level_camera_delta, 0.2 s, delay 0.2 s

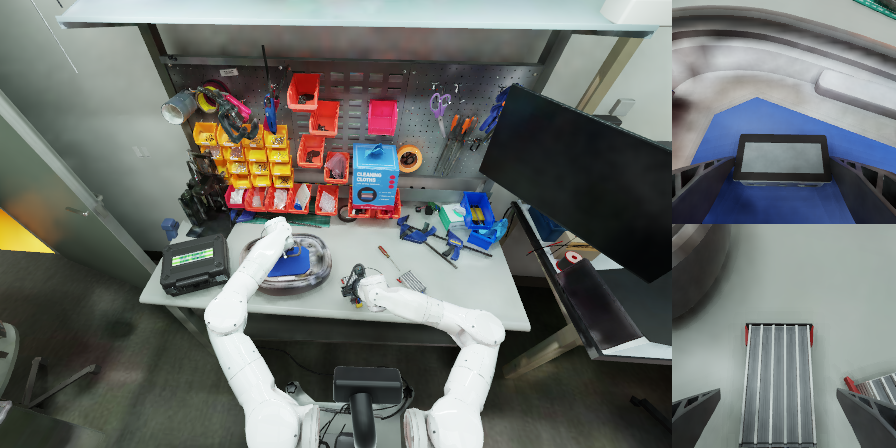R 77 1049 590, -16 82 55, 96 0 29, 76. L -250 1020 730, -19 91 37, 89 1 45, 63. Camera 1112, 0 75 66, 100 0 0

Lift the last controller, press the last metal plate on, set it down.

R500500500500500500501 L503498501500500500459
